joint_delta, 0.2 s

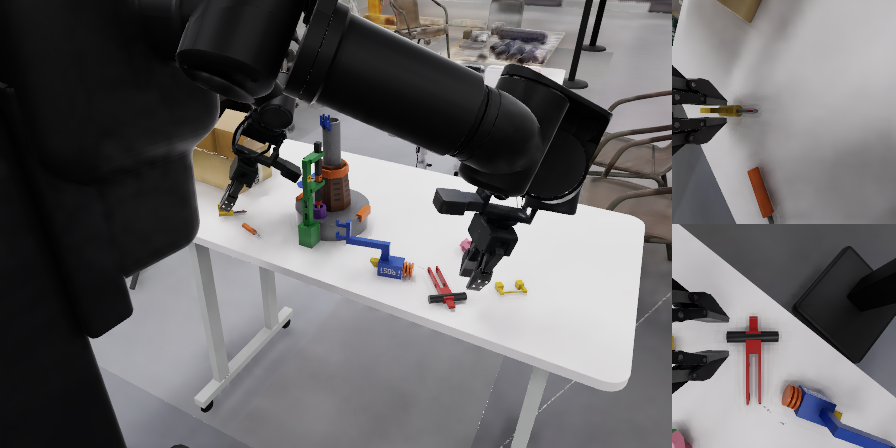R joints -54 -49 77 -54 14 -39 65, 415 -339 53, -16 19 -97, 75 66 0, 33. L joints 99 174 40 -48 87 73 -24, 388 273 35, -35 36 -86, -72 -69 0, 14. Camera -345 -555 631, 70 48 -52, 56 -83 -1

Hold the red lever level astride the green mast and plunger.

R510523508530516492476501 L500500500500500500500499
